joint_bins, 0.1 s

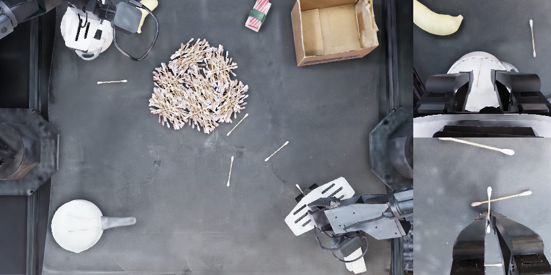R joints 24 0 43 -2 47 -100, -105 -216 15, 2 -2 -100, -59 81 -3, 1. L joints 50 4 22 0 63 63, 270 253 93, 0 -1 -100, -97 23 0, 23. Camera -9 7 858, 5 1 -100, 0 -100 -1

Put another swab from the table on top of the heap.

124 122 121 128 141 130 0 132 129 128 127 127 140 92
